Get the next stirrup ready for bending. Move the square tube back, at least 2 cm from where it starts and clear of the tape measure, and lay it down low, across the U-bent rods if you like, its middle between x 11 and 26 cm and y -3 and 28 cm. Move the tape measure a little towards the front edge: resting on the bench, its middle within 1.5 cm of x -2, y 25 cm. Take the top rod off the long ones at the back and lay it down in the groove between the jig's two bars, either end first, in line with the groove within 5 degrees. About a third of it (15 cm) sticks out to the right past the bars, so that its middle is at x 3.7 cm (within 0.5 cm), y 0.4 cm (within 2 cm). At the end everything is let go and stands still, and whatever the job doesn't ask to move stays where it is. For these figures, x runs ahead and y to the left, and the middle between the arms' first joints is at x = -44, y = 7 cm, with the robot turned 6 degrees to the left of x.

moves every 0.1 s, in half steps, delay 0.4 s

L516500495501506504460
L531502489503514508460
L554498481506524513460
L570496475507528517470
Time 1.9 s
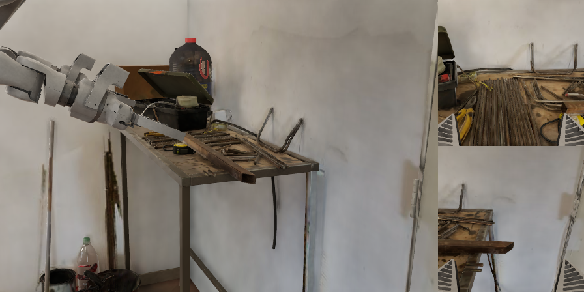C513 R474557521584540536540497408119e320501478 L426554643586537536538502407119e275501582

L554490481504520509480
L556488480506522508500
L563498473505528516500
L551490483507520510500
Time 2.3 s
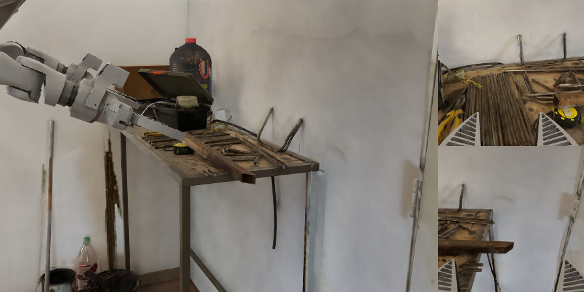C513 R474557521584540536540497408119e320501478 L432556640586544527527507404057e278510590

L554488484508520509500
L561500469505528516500
L547494484507520510500
L549492487508520509500
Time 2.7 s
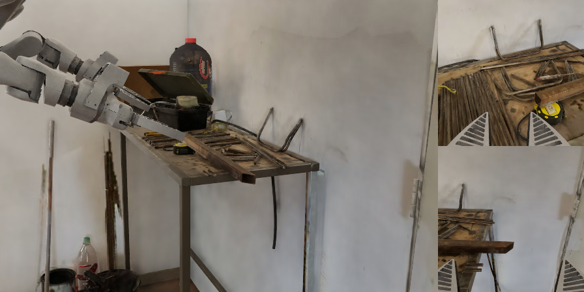C513 R474557521584540536540497408119e320501478 L441557636584551515511510401044e289525607

L556506468507528517500
L540500488506518513500e568414654
L543500493509518518500e594384664
L555506478511528524500e632368664
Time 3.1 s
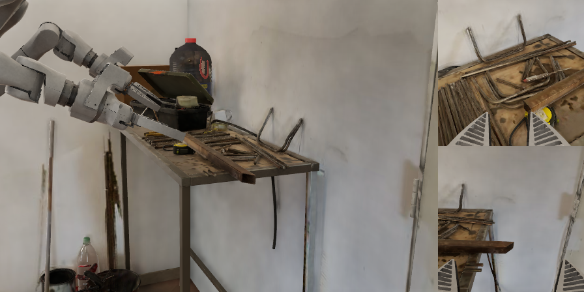C513 R474557521584540536540497408119e320501478 L452557631581558504494515401044e309533630

L547500491512522518500e611380633
L555494504515524519500e628382610
L565496498515528519500e640396582
L554480512512516507500
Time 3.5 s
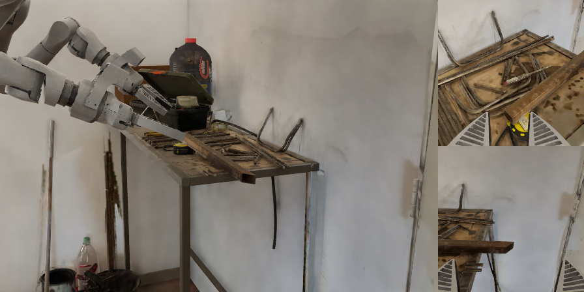C513 R474557521584540536540497408119e320501478 L459559622576564492478514403044e322524650

L552476502511516505500
L547506466508526516500
L551484493509516506500
L560472496508514502500
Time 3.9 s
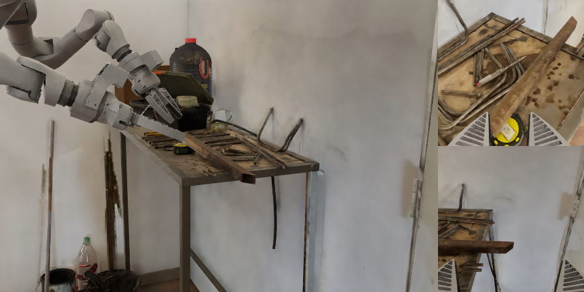C513 R474557521584540536540497408119e320501478 L467563617564575482458514410044e345506669

L550504463506526513500e605438500
L548486478504518507500e579440500
L558474479505516504500
L548500456506524513500
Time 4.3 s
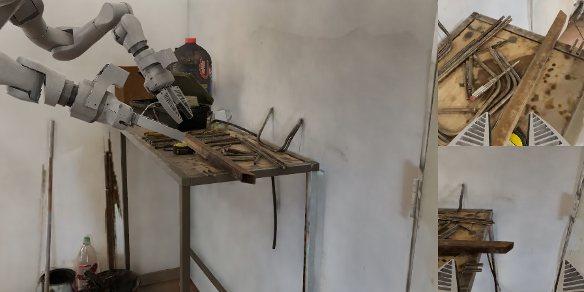C513 R474557521584540536540497408119e320501478 L474565611553582477444513418044e363496672

L545488466504518507500
L546484467503518505500e570434475
L535504462505522511500e578430465
L550486467506520506500
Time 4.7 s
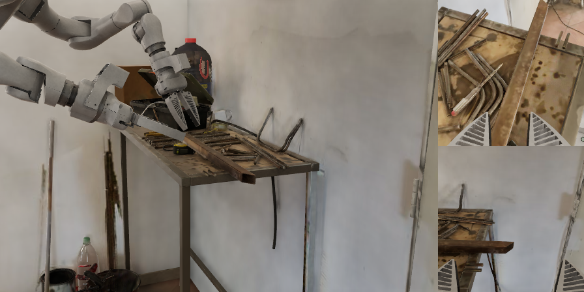C513 R474557521584540536540497408119e320501478 L480569604539588473431509428044e380486671

L535484477503510501500
L525492479501508502500
L518504481503510505500e536464471
L520500480502510503500e537460469
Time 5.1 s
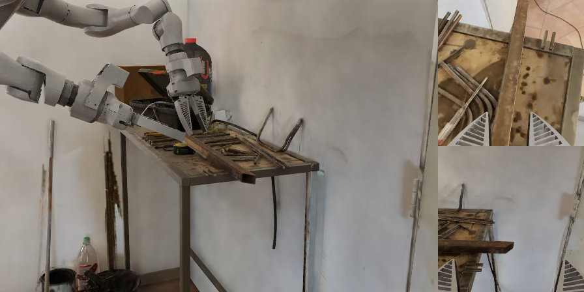C513 R474557521584540536540497408119e320501478 L485571597527592470421504439044e396476665

L520490480501510502500
L515494483501508502500
L514498488501506502500
L511500491
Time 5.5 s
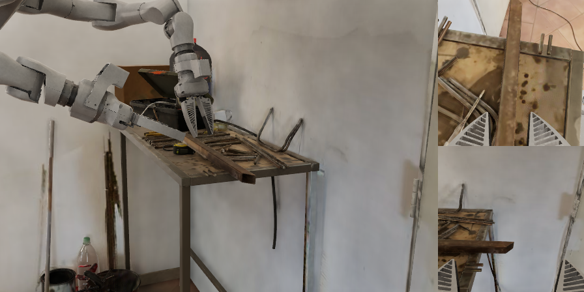C513 R474557521584540536540497408119e320501478 L489572593522593470417502445044e404470659

L511500491501504502500
L509502492501506502500e517482479
L511500491503506501500
L509492492
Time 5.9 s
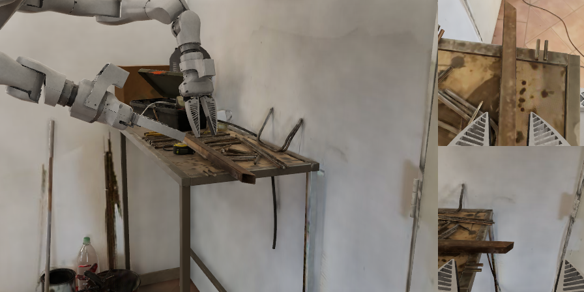C513 R474557521584540536540497408119e320501478 L491572590518593470414500449044e408466655

L504496495
hold
hold
L503510498
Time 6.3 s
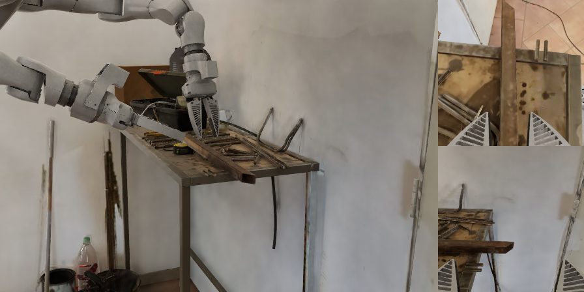C513 R474557521584540536540497408119e320501478 L492573589516594470413500451044e411464652

L505524497
L506538494500498500500
L506542491
L503538491
L504524495
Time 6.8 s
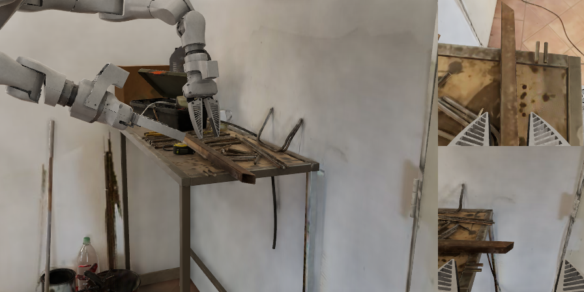C513 R474557521584540536540497408119e320501478 L493573588516594470412500452044e412464651

L502520496
L504520495
L504520495
L503516498
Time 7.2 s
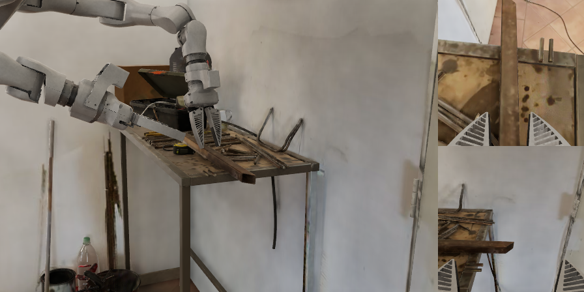C513 R474557521584540536540497408119e320501478 L494580586516594470413500451044e413468649

L503514498
L503514498
L503514498
L503514498
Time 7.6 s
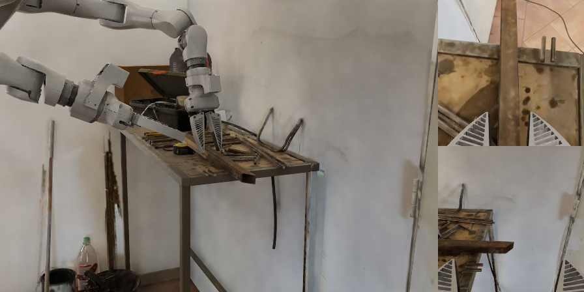C513 R474557521584540536540497408119e320501478 L494583585516594470413500451044e414470648

L502510499
L500506500
hold
hold
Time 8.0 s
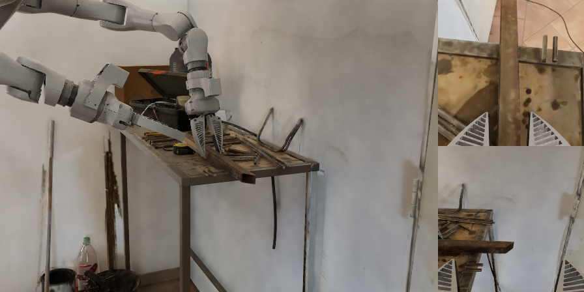C513 R474557521584540536540497408119e320501478 L495585585516594470413499451044e415471648

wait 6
L500500500500500500472
L500500500500500500472
L500500500500500500488
L500500500500500500489
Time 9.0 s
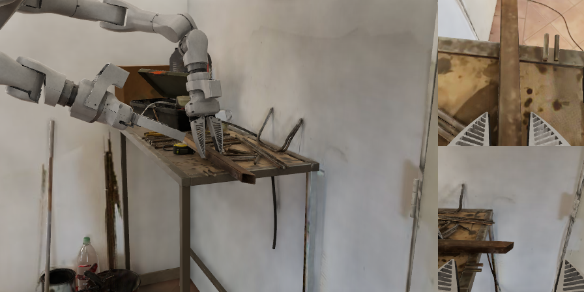C513 R474557521584540536540497408119e320501478 L495586585517594470413500451044e415472647

L500500500500500500489
hold
hold
L500486500
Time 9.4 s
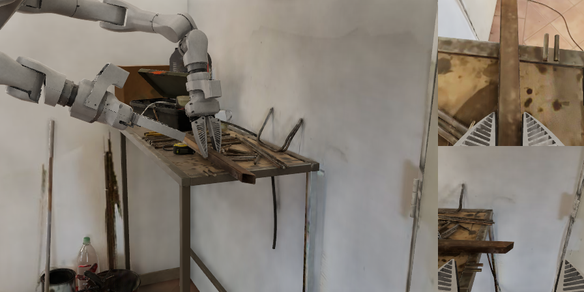C513 R474557521584540536540497408119e320501478 L495586585517594470413500451029e415472647

L500472500
L503452522498504501490
L501442542497508499490
L510458566498512497490
L508478574496516498490
L507488577496514498490
L508488578495514496490
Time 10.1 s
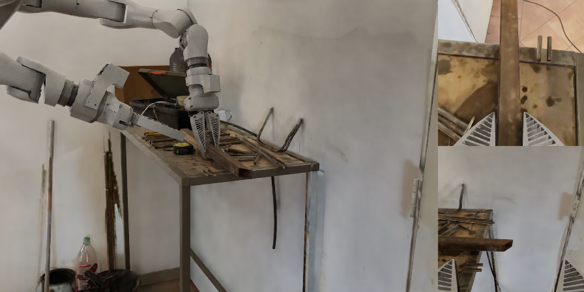C513 R474557521584540536540497408119e320501478 L493581587515594469411499454029e414469649

L506490578495516496490e479506523
L506492578496514498490
L501498574494514499490
L499498575496516498490
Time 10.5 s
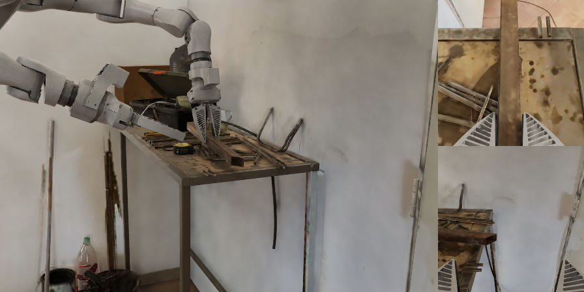C513 R474557521584540536540497408119e320501478 L493579600512593466407498464029e410465653

L501498574496514498490
L501498545497508499490
L501506535497508499490
L500510533497510499490
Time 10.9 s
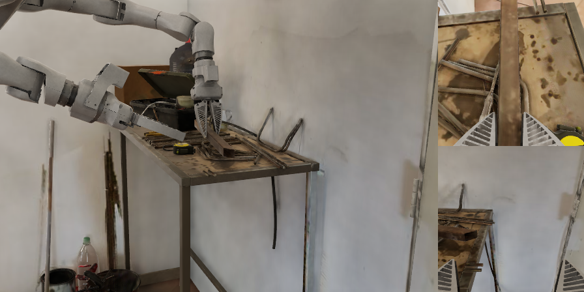C513 R474557521584540536540497408119e320501478 L494578615509592462403499476029e407466656

L501512535497508499490e524506475
L502508525497506499490e525504472
L510494515
L509498503
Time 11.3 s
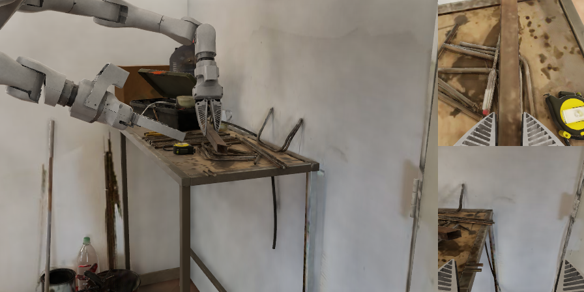C513 R474557521584540536540497408119e320501478 L493578625507591460402499483029e408468655

L505506497
L501510494
L502508496
L503508498e512500482
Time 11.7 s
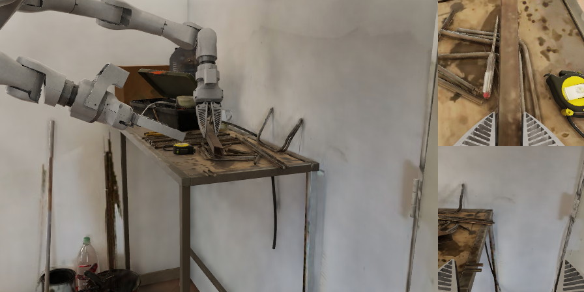C513 R474557521584540536540497408119e320501478 L493582632505591459401500487029e412470651

L502506496e514498481
L513494498
L513496498
L507496496
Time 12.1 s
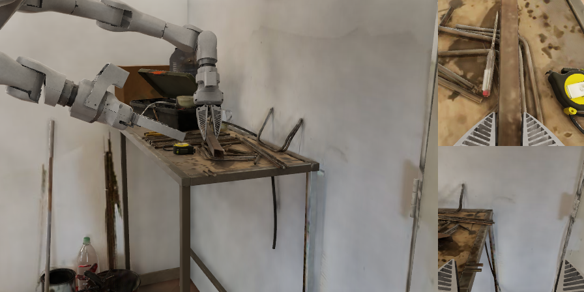C513 R474557521584540536540497408119e320501478 L493585632504591459401499487029e413471650

L503496493
L504494495
L505494497
L504494495
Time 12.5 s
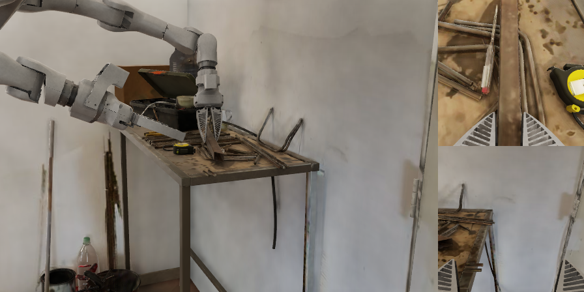C513 R474557521584540536540497408119e320501478 L493586632505591459401500487029e415472647

L504494495
L502496496
hold
hold
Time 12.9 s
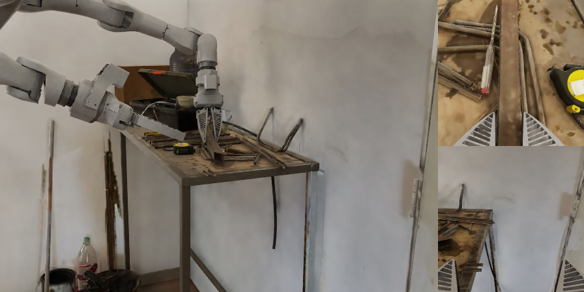C513 R474557521584540536540497408119e320501478 L493586632505591459401500487029e415472647

hold
hold
L501498502500502500540
L501498502500502500540
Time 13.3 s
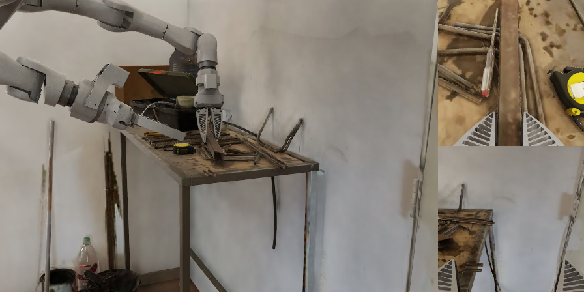C513 R474557521584540536540497408119e320501478 L493586631505591459401500487029e415472647

L499502498500502500535
L497504499500500500514
L497504499500500500506
L498502504
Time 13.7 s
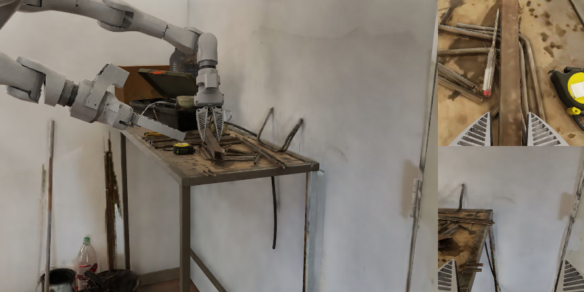C513 R474557521584540536540497408119e320501478 L494585632505591458401500487041e415472647

hold
hold
L498488508
L499474513
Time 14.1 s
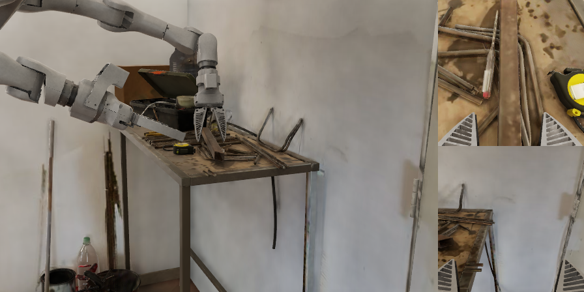C513 R474557521584540536540497408119e320501478 L494585631505591458401500488075e415471647

L496452519
L494436523
L469452504506490501500
L449474481511480502500
L455482482510484501500e442430546
L454486478510484501500e450440533
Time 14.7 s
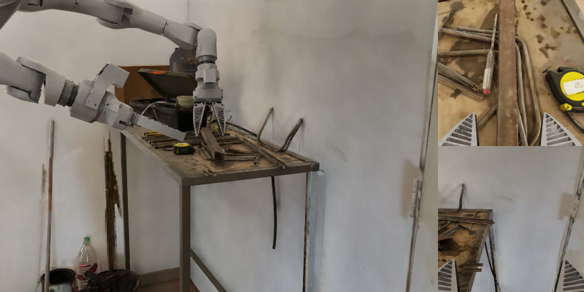C513 R474557521584540536540497408119e320501478 L492580634505591458401499488075e412468650

L457486471510482501500
L451494470508482502500
L470496484506490501500
L477496487506492501500
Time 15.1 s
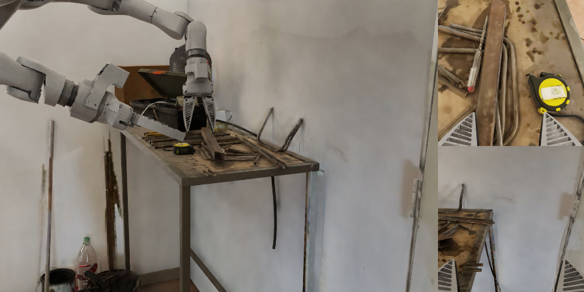C513 R474557521584540536540497408119e320501478 L484577631507593464402499478075e403457659

L476498485506490501500
L475498483506492501500
L480498487504494499500
L483500489503496501500
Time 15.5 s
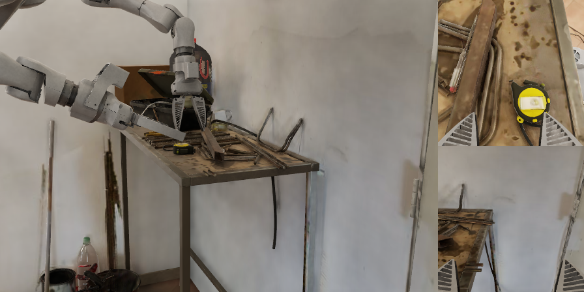C513 R474557521584540536540497408119e320501478 L476576626509595470405499468075e396450663

L486500493503496501500
L491498494
L491496494503496501500
L494498494
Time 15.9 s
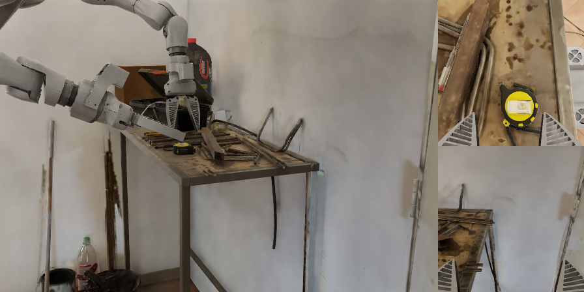C513 R474557521584540536540497408119e320501478 L472576623510596473407499463075e394449664

L493498493502498499500e493506507
L493496493502498499500e493506507
L493504500
hold
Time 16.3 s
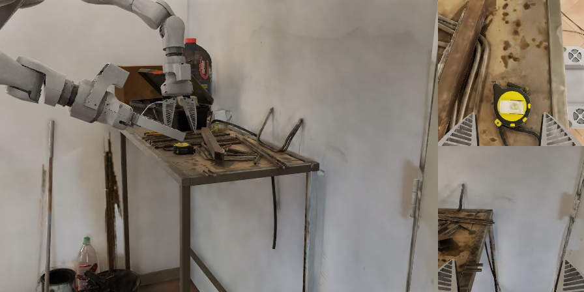C513 R474557521584540536540497408119e320501478 L469577622510596476408499460075e393448664

hold
hold
hold
hold
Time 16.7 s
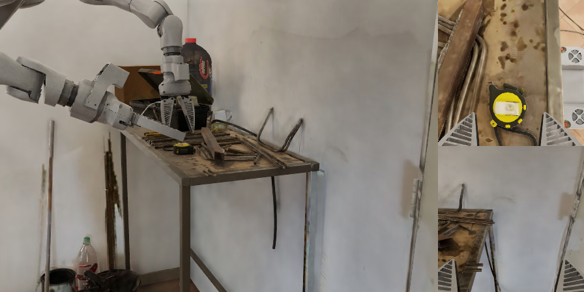C513 R474557521584540536540497408119e320501478 L468576621510597476409499459075e392449665

hold
L502510496
L506520491
L507532488
L507534488
L506530487
L504518488
L503516491
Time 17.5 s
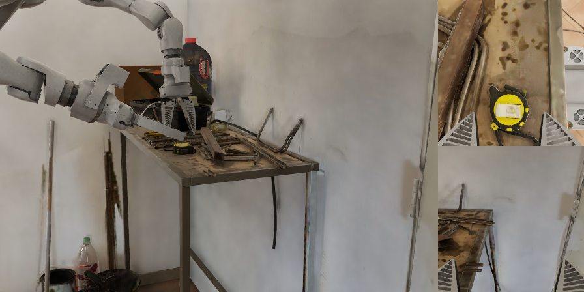C513 R474557521584540536540497408119e320501478 L469578621511597477409500459075e393450665

L502516492
L502514492
L503512493
L503510493
